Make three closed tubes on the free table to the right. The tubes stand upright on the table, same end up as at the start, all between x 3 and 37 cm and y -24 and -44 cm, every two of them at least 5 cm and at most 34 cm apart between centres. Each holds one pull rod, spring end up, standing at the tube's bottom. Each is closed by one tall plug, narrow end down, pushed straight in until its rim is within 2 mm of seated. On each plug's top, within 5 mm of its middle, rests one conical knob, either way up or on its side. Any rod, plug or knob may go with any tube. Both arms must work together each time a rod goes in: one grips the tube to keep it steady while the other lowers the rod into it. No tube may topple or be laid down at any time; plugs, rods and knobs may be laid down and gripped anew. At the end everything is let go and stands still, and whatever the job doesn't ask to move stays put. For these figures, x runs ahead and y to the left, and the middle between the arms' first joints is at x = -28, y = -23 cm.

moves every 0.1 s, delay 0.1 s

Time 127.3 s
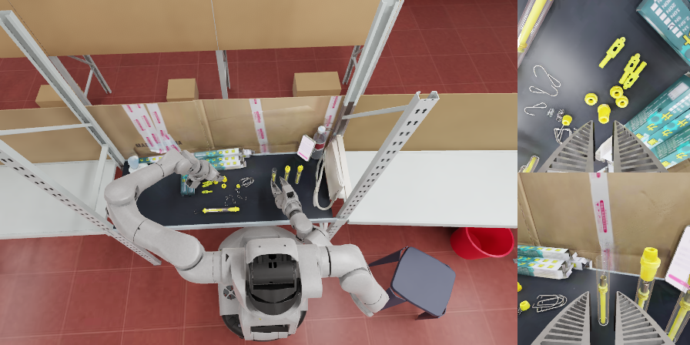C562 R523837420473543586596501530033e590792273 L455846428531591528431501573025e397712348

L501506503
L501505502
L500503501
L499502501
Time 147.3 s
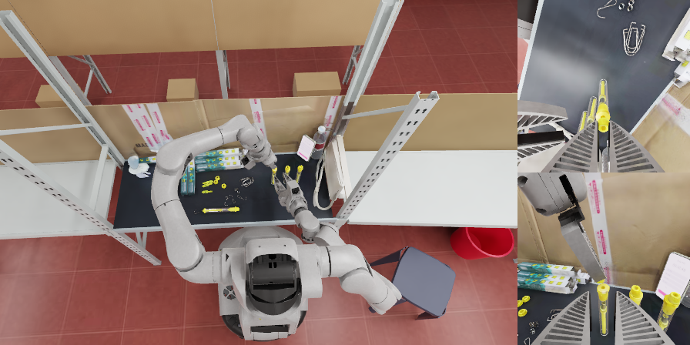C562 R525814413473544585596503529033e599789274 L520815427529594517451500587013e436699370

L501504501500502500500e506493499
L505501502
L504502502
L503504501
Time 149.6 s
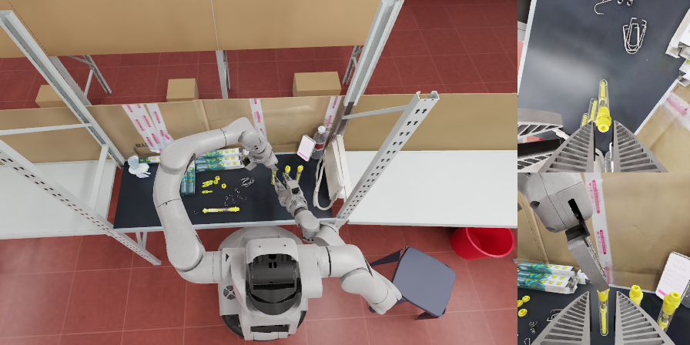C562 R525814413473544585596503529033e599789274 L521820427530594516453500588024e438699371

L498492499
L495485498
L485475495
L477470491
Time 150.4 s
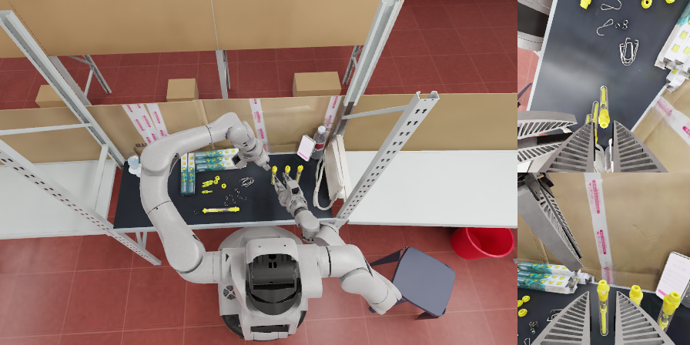C562 R525814413473544585596503529033e599789274 L511806422530594516453500588024e427691365

L493493497e497488494
L499493501
L501497500
hold
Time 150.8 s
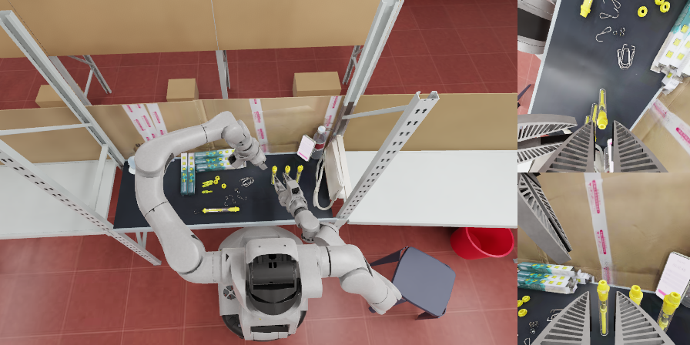C562 R525814413473544585596503529033e599789274 L508803421529594516453499588024e425687363

hold
hold
hold
hold
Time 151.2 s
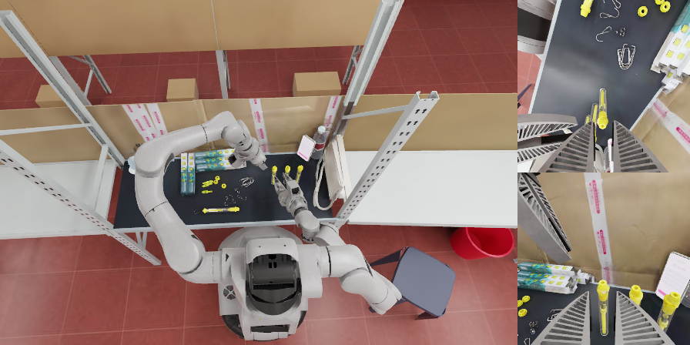C562 R525814413473544585596503529033e599789274 L508803421529594516453499588024e425687363

hold
hold
hold
hold
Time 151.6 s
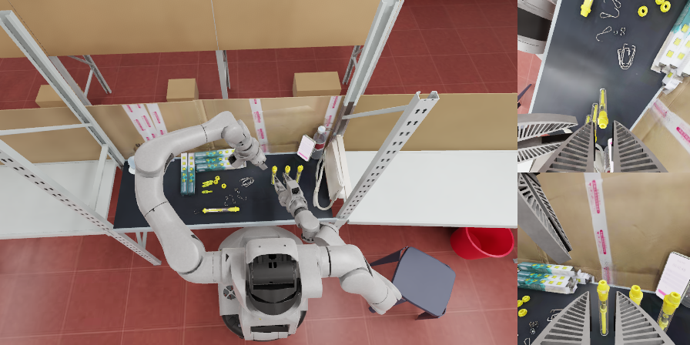C562 R525814413473544585596503529033e599789274 L508803421530594516453500588024e425687363

hold
hold
hold
hold
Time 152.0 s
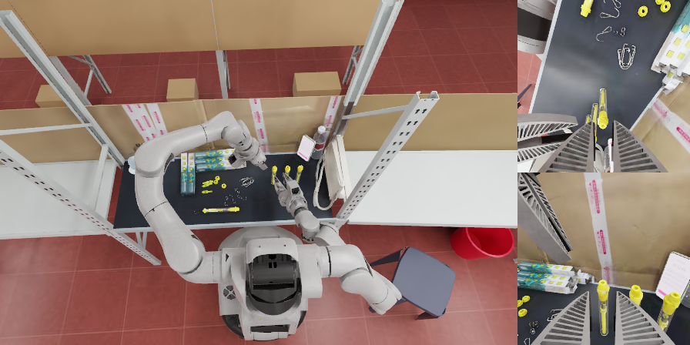C562 R525814413473544585596503529033e599789274 L508803421530594516453500588024e425687362

done
